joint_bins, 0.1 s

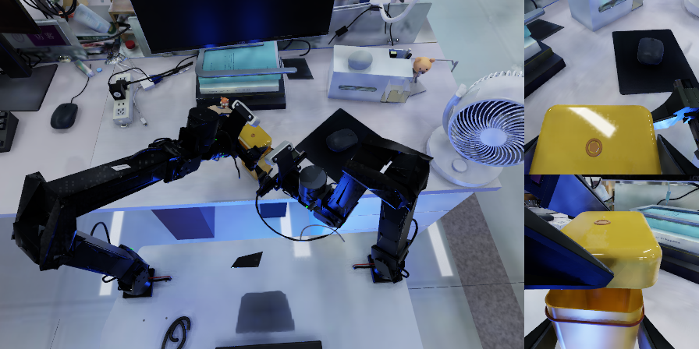R joints 48 104 18 81 8 0, 285 -18 90, 76 64 -12, 65 -76 0, 57. L joints -40 83 50 1 10 10, 309 3 146, 50 -68 -54, -81 -59 1, 85. Camera -157 -8 826, 47 -1 -88, -6 -100 -2

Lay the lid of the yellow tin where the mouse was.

128 128 128 128 128 128 129 128 128 129 126 128 128 198
